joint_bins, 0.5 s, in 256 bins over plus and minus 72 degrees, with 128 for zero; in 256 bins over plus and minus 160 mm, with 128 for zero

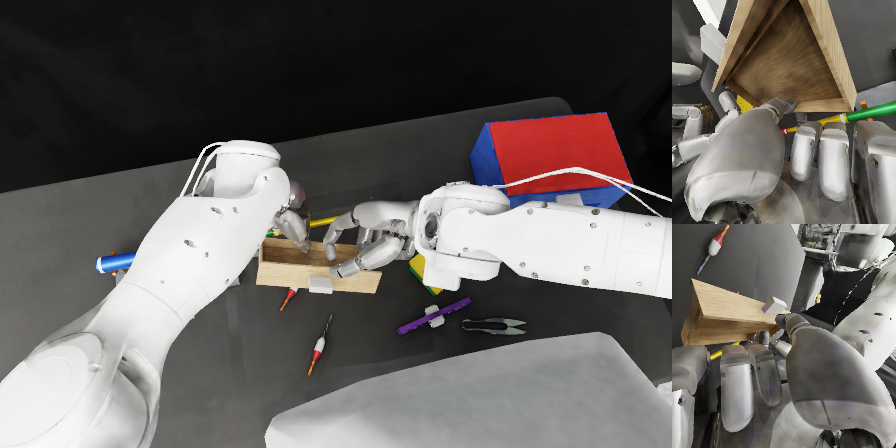R joints 91 -42 -19 95 -40 -1 -17, 421 9 180, -31 74 -59, -86 5 51, 23, tips -40 -79 197, -37 -107 195, -19 -77 100, 0 -79 94, 19 -84 81. L joints 75 -15 11 53 -83 48 -22, 486 43 106, -53 -12 -84, 84 4 -54, 4, tips -37 91 189, -36 101 190, -17 76 101, 2 78 95, 22 81 85. Camera 191 52 875, 38 -8 -92, -20 -98 0

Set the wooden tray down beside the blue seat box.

125 131 128 128 127 123 127 0 132 120 123 131 136 124 128 128 128 128 128 128 128 128 128 128 128 128 128 128 128 128 0 128 128 128 128 128 128 128 128 128 128 128 128 128 128 128
